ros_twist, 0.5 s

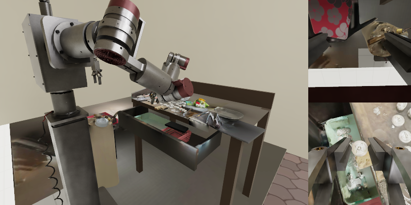R 467 -109 197, 16 51 -84, 95 -31 0, 27. L 323 466 259, 2 -1 -100, -1 -100 1, 82. Camera -225 -849 517, 65 70 -31, 73 -68 -1

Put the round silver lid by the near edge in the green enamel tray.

right_twist: {linear: {x: -0.122, y: -0.068, z: 0.000}, angular: {x: 0.00, y: 0.00, z: 0.00}}
right_gripper: {position: 0.024}
left_twist: {linear: {x: 0.000, y: 0.000, z: 0.000}, angular: {x: 0.00, y: 0.00, z: 0.00}}
left_gripper: {position: 0.082}
